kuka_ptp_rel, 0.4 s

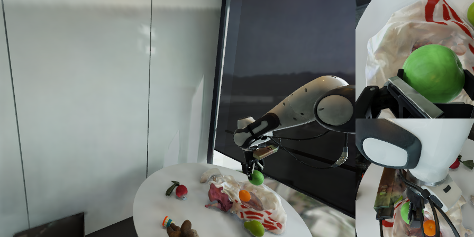R joints 13 17 -24 -110 -11 120 -9, 567 -161 224, -15 -26 -95, -8 97 -25, 80. Camera 2 529 639, 94 -32 -14, -32 -95 7

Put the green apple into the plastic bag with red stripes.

PTP_REL {A1 -0.34, A2 4.74, A3 0.34, A4 -0.98, A5 1.26, A6 4.92, A7 0.01}
GRIP(39.9)
